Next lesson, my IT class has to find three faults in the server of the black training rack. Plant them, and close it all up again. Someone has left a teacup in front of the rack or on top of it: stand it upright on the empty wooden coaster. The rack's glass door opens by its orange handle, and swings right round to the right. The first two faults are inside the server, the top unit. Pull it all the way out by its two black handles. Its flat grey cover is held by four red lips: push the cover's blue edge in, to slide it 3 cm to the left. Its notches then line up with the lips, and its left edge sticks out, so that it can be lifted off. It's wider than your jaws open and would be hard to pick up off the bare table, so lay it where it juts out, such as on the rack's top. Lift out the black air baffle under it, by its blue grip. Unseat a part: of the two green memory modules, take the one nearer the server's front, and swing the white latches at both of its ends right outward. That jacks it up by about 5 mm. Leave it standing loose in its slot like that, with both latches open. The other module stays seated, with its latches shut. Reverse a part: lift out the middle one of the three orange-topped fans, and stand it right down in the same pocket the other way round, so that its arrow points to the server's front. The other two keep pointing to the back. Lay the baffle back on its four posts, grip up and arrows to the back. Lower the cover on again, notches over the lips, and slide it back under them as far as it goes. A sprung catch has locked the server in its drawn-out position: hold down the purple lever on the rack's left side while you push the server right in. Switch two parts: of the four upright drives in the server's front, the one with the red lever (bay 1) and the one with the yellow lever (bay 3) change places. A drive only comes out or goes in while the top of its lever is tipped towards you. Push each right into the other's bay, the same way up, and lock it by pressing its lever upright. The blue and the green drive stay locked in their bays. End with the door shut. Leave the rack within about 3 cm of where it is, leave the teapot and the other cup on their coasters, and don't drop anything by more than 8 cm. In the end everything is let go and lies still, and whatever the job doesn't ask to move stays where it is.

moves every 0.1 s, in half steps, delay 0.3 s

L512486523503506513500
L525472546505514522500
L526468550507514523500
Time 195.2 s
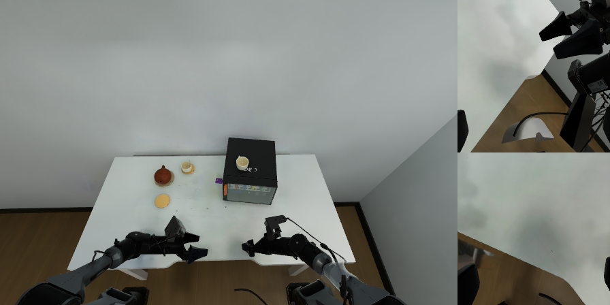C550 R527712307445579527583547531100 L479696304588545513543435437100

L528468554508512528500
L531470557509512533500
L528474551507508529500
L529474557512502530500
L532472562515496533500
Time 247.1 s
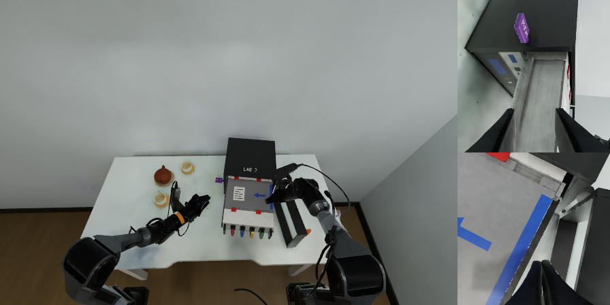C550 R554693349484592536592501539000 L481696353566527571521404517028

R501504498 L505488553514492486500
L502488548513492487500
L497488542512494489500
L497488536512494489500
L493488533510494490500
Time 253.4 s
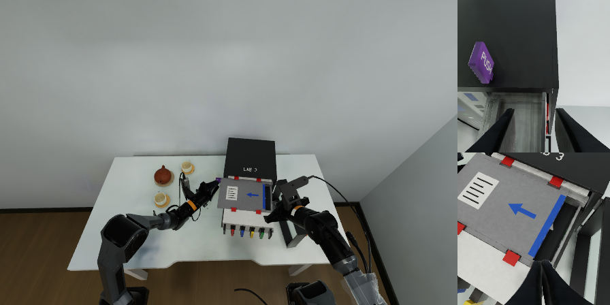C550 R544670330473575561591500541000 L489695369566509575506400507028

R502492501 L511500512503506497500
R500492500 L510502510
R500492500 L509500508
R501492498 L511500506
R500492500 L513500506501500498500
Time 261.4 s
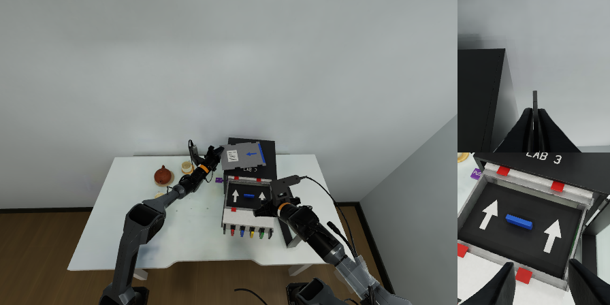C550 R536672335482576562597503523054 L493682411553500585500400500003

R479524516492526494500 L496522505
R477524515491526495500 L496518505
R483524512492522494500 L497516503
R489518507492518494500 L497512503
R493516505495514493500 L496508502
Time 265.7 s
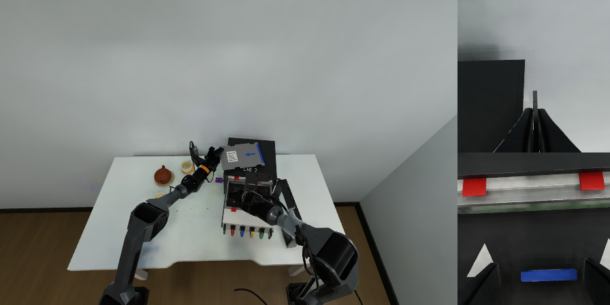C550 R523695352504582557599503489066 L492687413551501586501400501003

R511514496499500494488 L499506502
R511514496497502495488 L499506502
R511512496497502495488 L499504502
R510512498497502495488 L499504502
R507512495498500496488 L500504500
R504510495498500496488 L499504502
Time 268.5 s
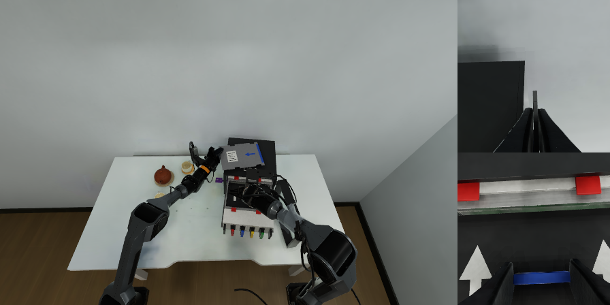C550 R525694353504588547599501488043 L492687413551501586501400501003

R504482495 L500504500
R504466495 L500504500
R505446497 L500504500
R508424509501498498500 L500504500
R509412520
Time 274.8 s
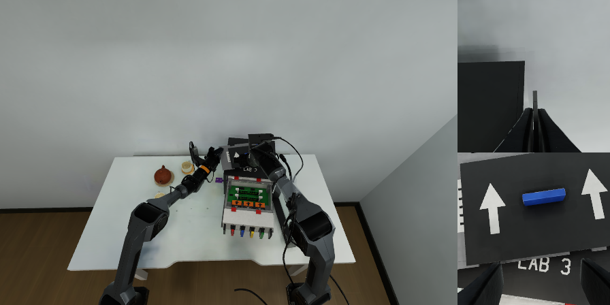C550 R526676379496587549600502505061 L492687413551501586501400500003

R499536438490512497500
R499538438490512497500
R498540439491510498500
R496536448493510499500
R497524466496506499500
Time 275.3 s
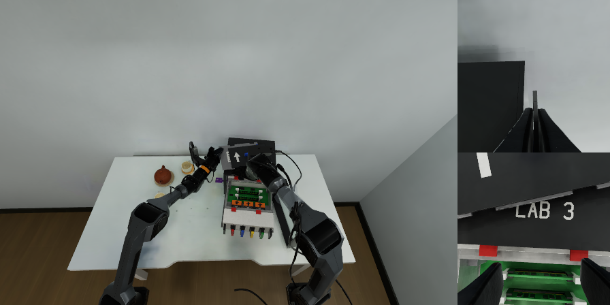C550 R526683364501591541600501496061 L492687413551501586501400500003

R496520473498506499500
R498518477498504499500
R496518479
R497516482498504499500
R497514485
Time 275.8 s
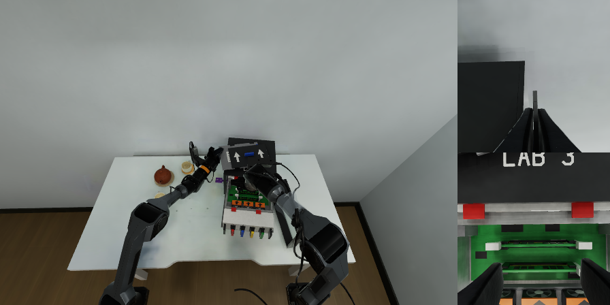C550 R525689356503593537600501491061 L492687413551501586501400500003

R499512486
R500512484498502499500
R500514484
R499510489
R498506493
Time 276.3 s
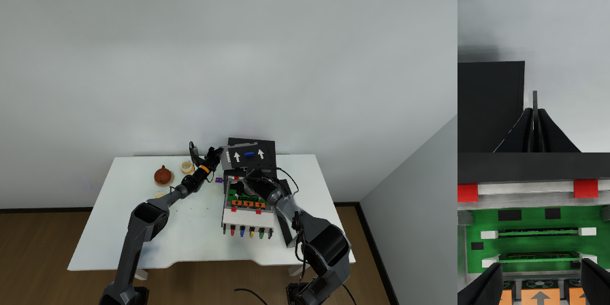C550 R525691353503594535599501489061 L492687413551501586501400500003

R498502496
hold
hold
hold
hold
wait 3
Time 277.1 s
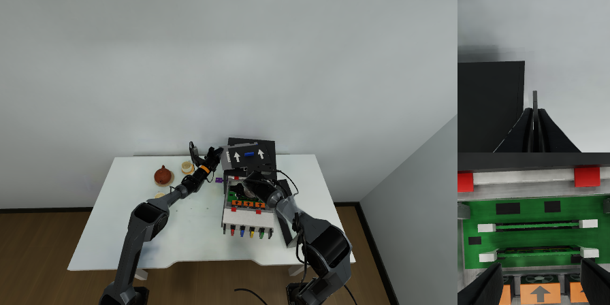C550 R525692352504594535599500489061 L492687413551501586501400500003

hold
R500514503493500499500
R499526507489500501500
R499532507485500503500
R501532508483500502500
R502528507486502501500
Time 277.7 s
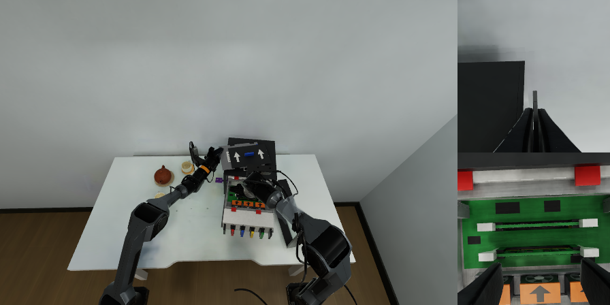C550 R525694352504594534599500489061 L492687413551501586501400500003

R502520504489502501500
R504520501490502500500
R504520501493500499500
R504522501
R503520500
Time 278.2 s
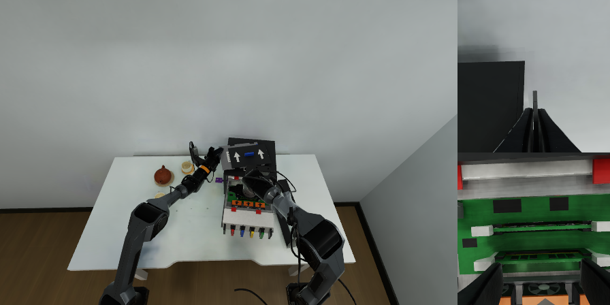C550 R524698353502596527599501489061 L492687413551501586501400500003

R503518500
R503516500
R504512501
R504512501
R503512500
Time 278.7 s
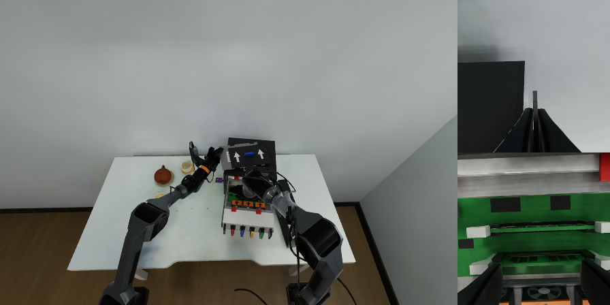C550 R524700353503596527599500489061 L492687413551501586501400500003

R503510500
R503510500
R504510501
R503512500
R503510500
R503510500
R503510500
R503512500
R504514501
R503514500
R503512500
R503510500
R503508500
R503508500
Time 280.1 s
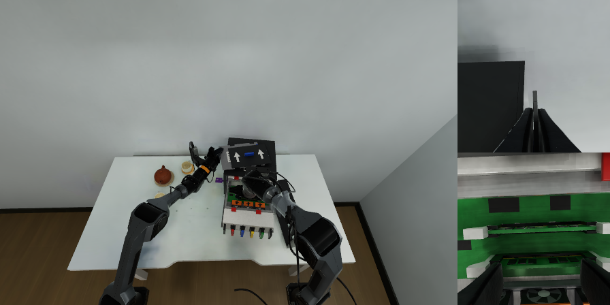C550 R524701353503596526599500489061 L492687413551501586501400500003

R503508500
R502506501
R500504500
R500504500
hold
hold
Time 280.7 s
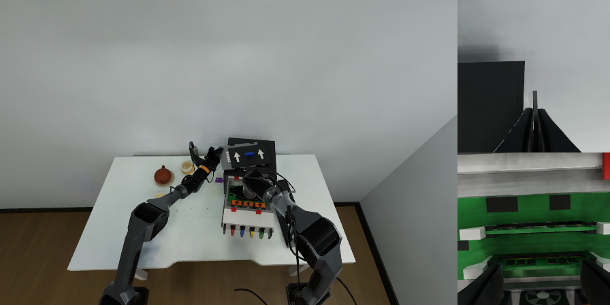C550 R525702353503597525599500489061 L492687413551501586500400500003

hold
hold
hold
R500502500500500500538
R500502500500500500538
R500502500500500500524
R498504499500500500505
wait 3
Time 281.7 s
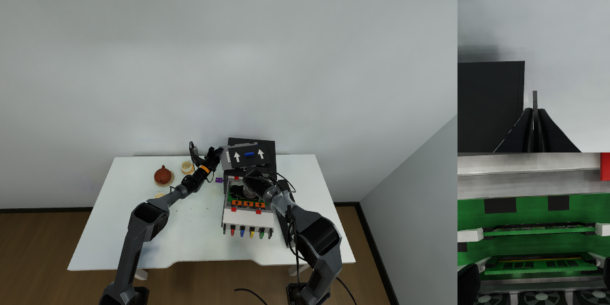C550 R525702353503597525599500489098 L492687413551501586500400500003

R493500499
R487498500
R483494499
R483492499
R486490499
R488490498
R490490500
R493492499
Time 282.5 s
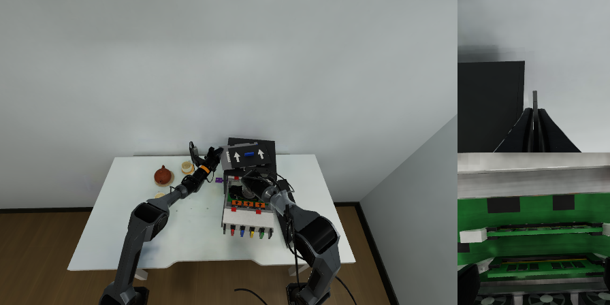C550 R524703353503597525599500489099 L492687413551501586500400500003

R493498499
R493504496
R493506496
R491506498
R491504498
R491504498
R491504498
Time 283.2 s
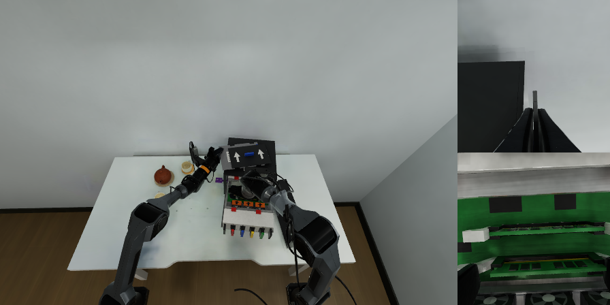C550 R524703353503597525599500488099 L492687413551501586500400500003

R493504496
R491504498
R491504498
R493504496
R493504496
R491504498
R493504496
R491504498
R493504496
R500504497
R508506496
R511506496
R517506495
R521508494
R526508493
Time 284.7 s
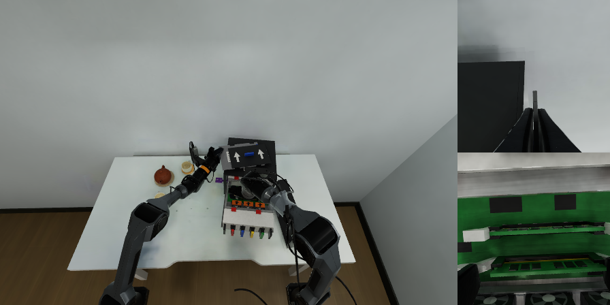C550 R523702353503596526599500489099 L492687413551501586500400500003

R528508494
R523508493494502498500
R513500497
R511498499
R511498499
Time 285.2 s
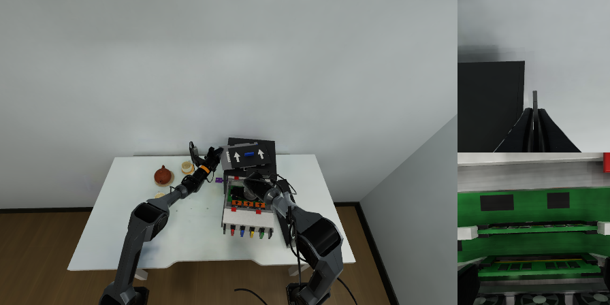C550 R526704352502597526599501489099 L492687413551501586500400500003

R511498499
R511498499
R511498499
R511498499
R510498500
R510498500
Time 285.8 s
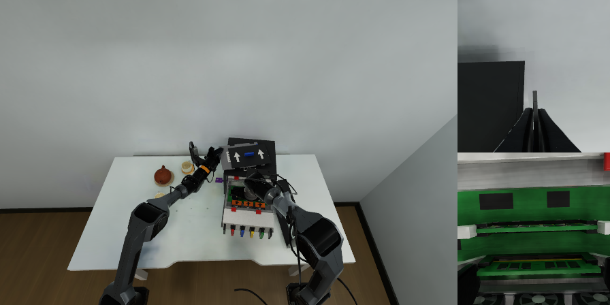C550 R525704352501597526599501490099 L492687413551501586500400500003

R508498499
R508498499
R508498499
R508498499
R508498499
R508498499
R507500501
R508500499
R507500501
R502498501
R496498502
R493498502
R487496503
R482496503
R479496504
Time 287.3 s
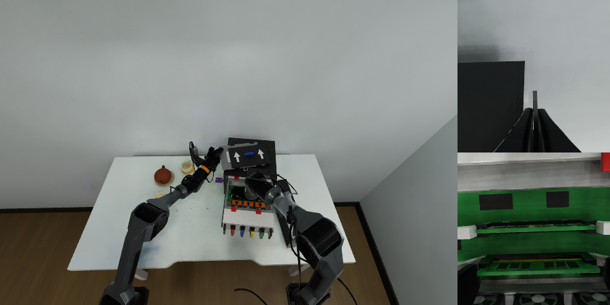C550 R526704352501597525599502489099 L492687413551501586500400500003

R481496505
R483496505
R482496503
R482496503
R482496503
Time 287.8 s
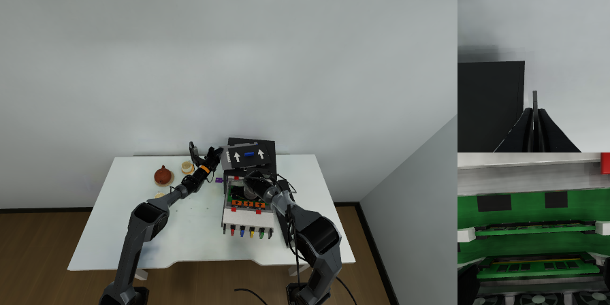C550 R526704352503597524599500488099 L492687413551501586500400500003

R482496503
R482496503
R483496502
R487496500
R492498501
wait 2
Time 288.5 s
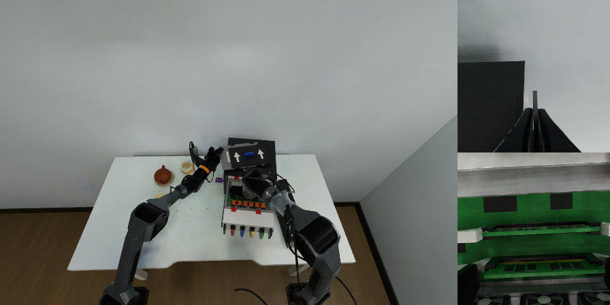C550 R524703353503597525599500489099 L492687413551501586500400500003

hold
R498476499
R498452499
R498450499
R498456496
R500472482492498506494
R498480470486498511494
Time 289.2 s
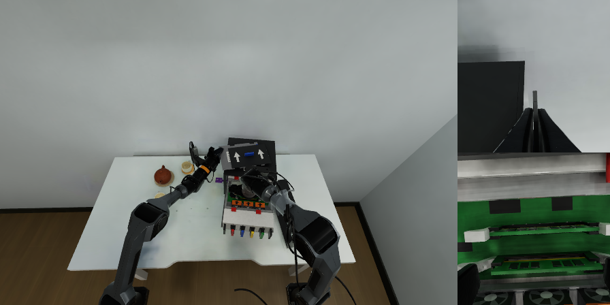C550 R524699353504597525599500488099 L492687413551501586500400500003

R498484462480496515488
R502484460480498515488
R502484463480498515488
R502484466482498516488
R503488474487498513488
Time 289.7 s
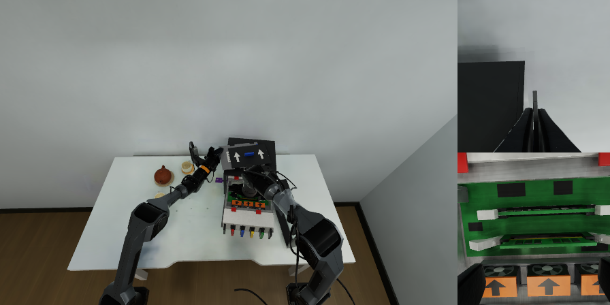C550 R523695348498599516599504489084 L492687413551501586500400500003

R501490486490540512488
R504492493490580512488
R504494495487614513488
R504494498487624513488
R504494498487628513488
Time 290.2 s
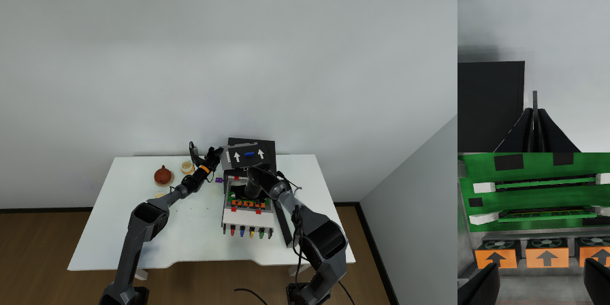C550 R523694344492599508596510473062 L492687413551501586500400500003

R503496500487628513488
R503498500487628513488
R503498500486628514488
R504506498488592508488
R503512497491554505490
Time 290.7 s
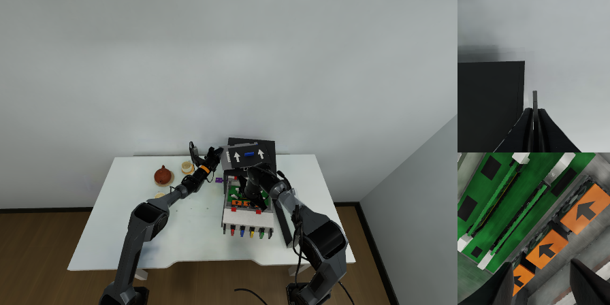C550 R522693344492599508540510409039 L492687413551501586500400500003

R504516495492524501495
R504518495492516501500
R504522495492514501500
R504522495493514499500
R504518495494510501500
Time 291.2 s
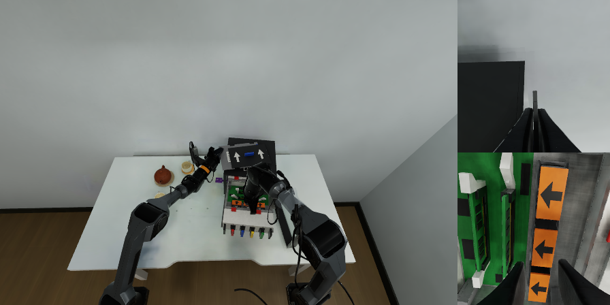C550 R522695344493600507500507400026 L492687413551501586500400500003

R504514495494506501500
R503510497
R503508497
R503506497
R503506497
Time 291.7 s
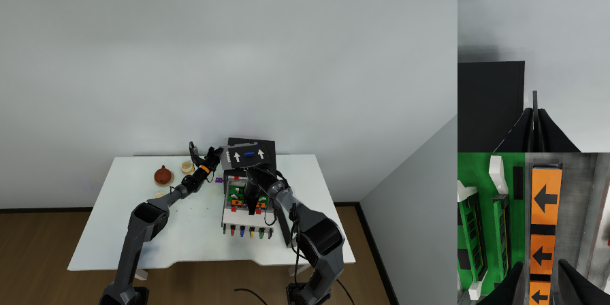C550 R522697344494600505496504400026 L492687413551501586500400500003

R503504497
R504504498
R503506497
R503506497
R503504497
R503504497
R503506497
R503506497
R504510498497506503500
R507516498496510502500
R506522499496510502500
R503524500499506502500
R503522500
R500522500
R500522500
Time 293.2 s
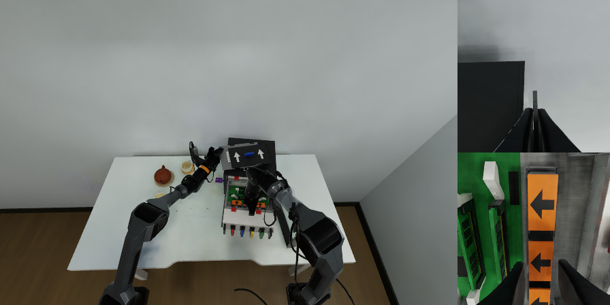C550 R522698343495600503493503400026 L492687413551501586500400500003

R500520500
R501516498
R501512498
R503510497
R501508498
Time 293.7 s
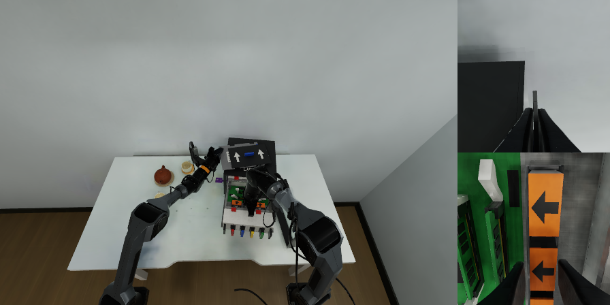C550 R522701344494600504493504400026 L492687413551501586500400500003

R501508498
R501508498
R501508498
R501508498
R501506498
R501504498
R501504498
R501504498
R501504498
R501504498
R501504498
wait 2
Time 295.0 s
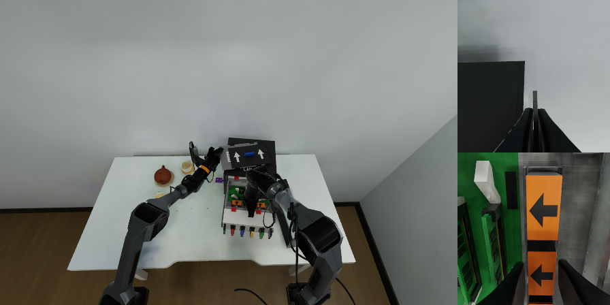C550 R522702343494600504493503400026 L492687413551501586500400500003

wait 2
R502500501499502502495
R500500500499502502495
R500500500500500500490
R500500500500500500490
R500500500500500500490
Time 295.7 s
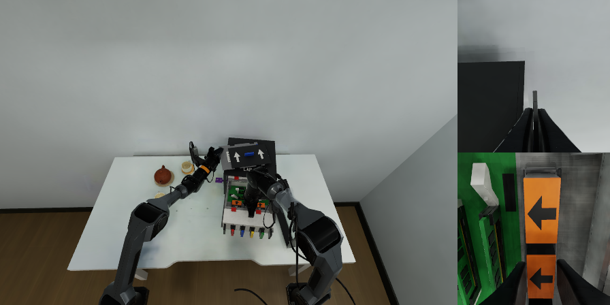C550 R523702343493600503491503400021 L492687413551501586500400500003

R498500499500500500495
R500500500500500500495
R501492498500500500495
R500484497500498500505
R501470498
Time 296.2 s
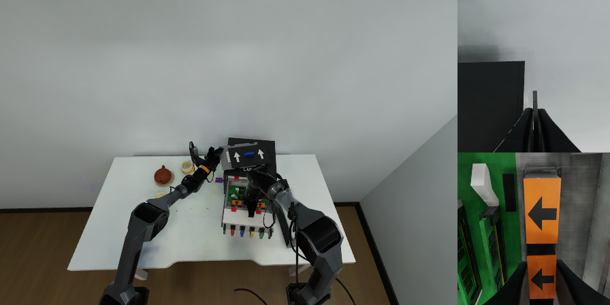C550 R523702343493600503491503400020 L492687413551501586500400500003

R503458497
R503462497
R503472497
R501482498
R501484498
R500488500504456498500
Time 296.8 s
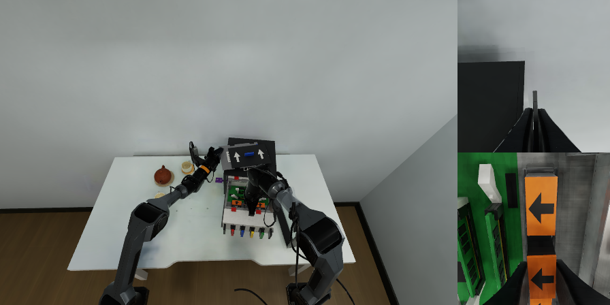C550 R523699343493600503491502400020 L492687413551501586500400500003

R500490500508412496500
R500490500511376493500
R500492500512364494500
R498492499512360494500
R498492499512360494500
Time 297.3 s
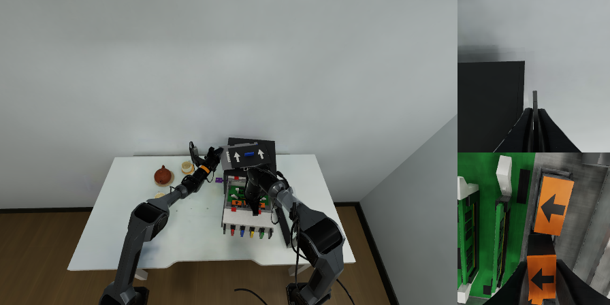C550 R523698343493600503527505404020 L492687413551501586500400500003

R498492499512360494500
R500492497512360494500
R500494497512360494500
R500494497512360494500
R500496497512360494500
